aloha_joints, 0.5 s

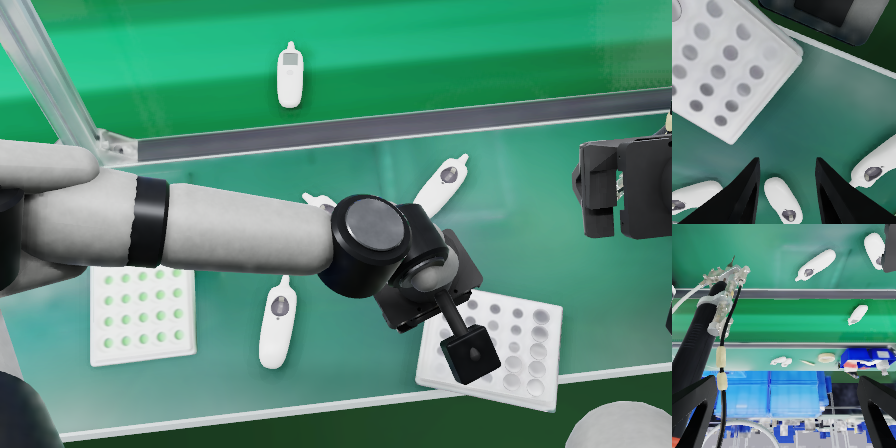R joints 47 76 108 -142 21 -68 -91, 278 -245 362, 56 2 -83, -2 100 0, 89. L joints -65 18 -93 -113 -28 24 -71, 274 -89 118, 1 1 -100, -37 93 0, 35. Camera 11 20 860, 45 -4 -89, -10 -100 0
[-1.128, 0.308, -1.624, -1.971, -0.493, 0.425, -1.233, 0.39, 0.817, 1.335, 1.892, -2.475, 0.367, -1.192, -1.583, 0.99]

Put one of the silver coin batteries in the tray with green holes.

[-1.084, 0.086, -1.600, -1.743, -0.542, 0.160, -1.266, 0.40, 0.817, 1.335, 1.892, -2.475, 0.367, -1.192, -1.583, 0.99]
